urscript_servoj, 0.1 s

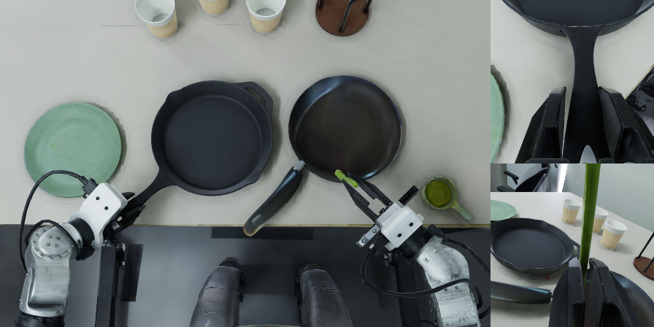R joints 9 -42 -15 -38 38 17 32, 264 -124 171, 73 68 -9, 68 -70 21, 6. L joints 8 66 18 -18 -33 38 -51, 248 219 65, 50 -52 -70, -72 -69 0, 25. Camera 149 8 865, 20 3 -98, 0 -100 -3
servoj([0.1525, -0.7347, -0.2539, -0.6610, 0.6661, 0.2977, 0.5632]) # right
rq_move(238) # right
servoj([0.1389, 1.1556, 0.3156, -0.3164, -0.5727, 0.6688, -0.8843]) # left
rq_move(178) # left

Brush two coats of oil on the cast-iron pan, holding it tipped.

servoj([0.2273, -0.7435, -0.3678, -0.5755, 0.6915, 0.2202, 0.6687]) # right
rq_move(255) # right
rq_move(255) # left
